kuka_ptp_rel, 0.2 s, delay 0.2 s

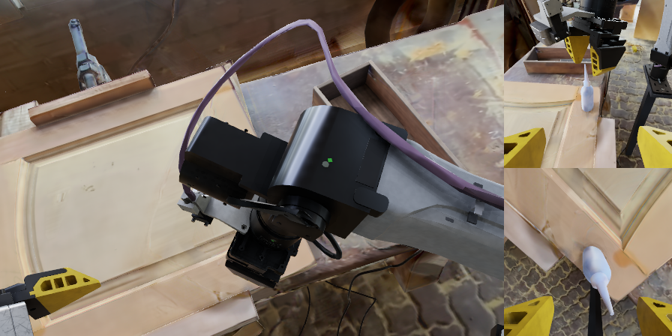R joints 48 103 110 -83 0 0, 251 -152 225, 16 18 -97, 74 -67 0, 56. L joints -51 81 61 4 29 8, 215 38 285, 16 -96 -24, -99 -16 1, 63. Camera 102 -116 703, 46 -11 -88, -33 -94 -6

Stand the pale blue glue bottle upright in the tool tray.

R: PTP_REL {A1 0.02, A2 0.20, A3 0.34, A4 -0.24, A5 0.02, A6 0.00}
R: GRIP(56.6)
L: PTP_REL {A1 0.00, A2 0.05, A3 -0.01, A4 0.06, A5 0.00, A6 0.00}
L: GRIP(64.4)
